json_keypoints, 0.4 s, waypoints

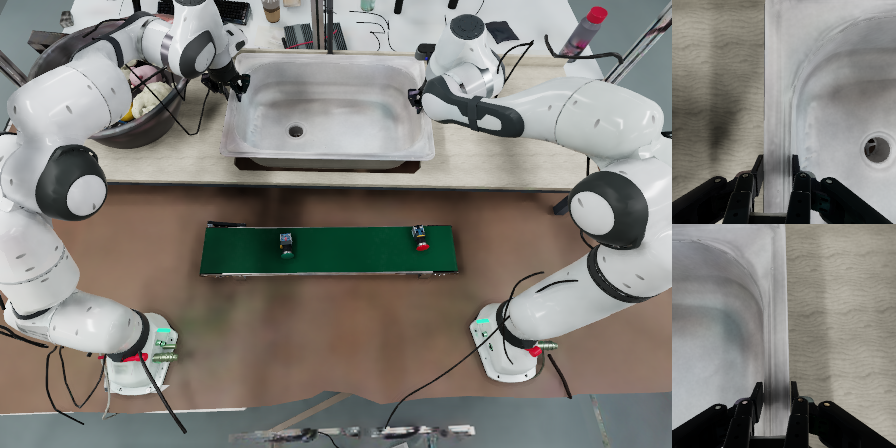R 597 -311 287, 26 -2 -97, -5 -100 1, 31. L 654 261 288, 16 0 -99, -5 -100 0, 30. Camera -158 -7 1126, 42 -3 -91, -3 -100 2
{"right": {"points": [565.9, -308.9, 403.0, 598.4, -286.0, 287.0, 595.8, -336.5, 287.3]}, "left": {"points": [634.7, 261.1, 406.3, 652.8, 235.5, 287.8, 655.3, 285.6, 288.0]}}

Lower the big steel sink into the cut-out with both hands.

{"right": {"points": [565.2, -309.3, 362.8, 597.6, -301.1, 247.1, 596.6, -321.5, 247.2]}, "left": {"points": [633.9, 261.6, 366.2, 653.6, 250.4, 247.9, 654.6, 270.7, 247.9]}}
